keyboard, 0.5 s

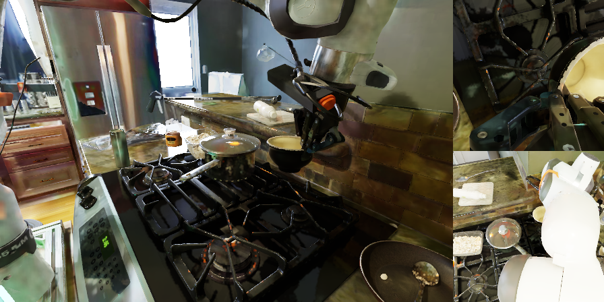R 170 189 462, -11 96 25, -35 -28 89, 4. Camera 394, 0 36 93, 100 1 0

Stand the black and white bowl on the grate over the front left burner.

> a69 r37 w39 q4 x3
